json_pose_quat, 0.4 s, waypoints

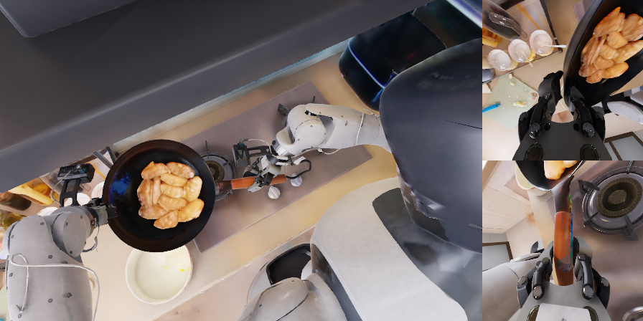R 320 120 146, -8 70 -71, 86 -30 -40, 32. L 412 484 245, 41 -18 -90, -35 -94 3, 3. Camera 86 281 968, 35 -20 -92, -49 -87 0
{"right": {"position": [0.320, 0.120, 0.146], "rotation": [0.347, -0.792, -0.477, -0.156], "gripper": 0.032}, "left": {"position": [0.412, 0.484, 0.245], "rotation": [0.053, 0.959, -0.170, 0.222], "gripper": 0.003}}

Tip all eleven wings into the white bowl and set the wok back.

{"right": {"position": [0.325, 0.140, 0.153], "rotation": [0.334, -0.780, -0.504, -0.164], "gripper": 0.000}, "left": {"position": [0.402, 0.508, 0.251], "rotation": [0.050, 0.954, -0.151, 0.253], "gripper": 0.000}}
